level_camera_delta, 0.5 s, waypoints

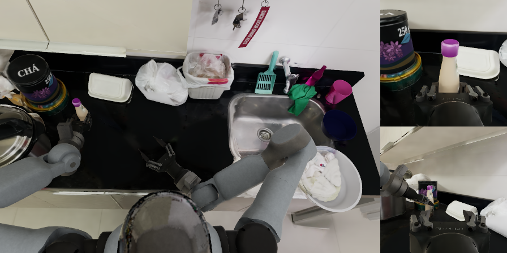R -77 922 379, -73 1 68, 68 -1 73, 74. L -359 991 537, -8 50 86, 100 -1 10, 43. Camera 1296, 9 89 45, 100 -10 0

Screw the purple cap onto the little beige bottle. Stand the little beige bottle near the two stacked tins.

R500500500500500500502 L447505529501480501457
